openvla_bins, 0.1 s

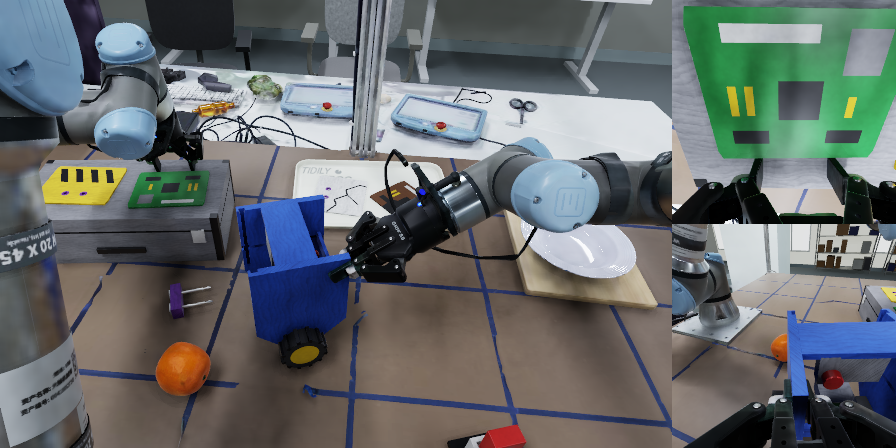R 2 67 632, -87 49 9, -28 -63 72, 13. L -336 -120 917, -8 46 89, -99 4 -12, 65. Camera 642, 4 -76 -65

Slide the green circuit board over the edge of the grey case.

128 128 128 128 128 128 1 128 130 126 128 128 128 188
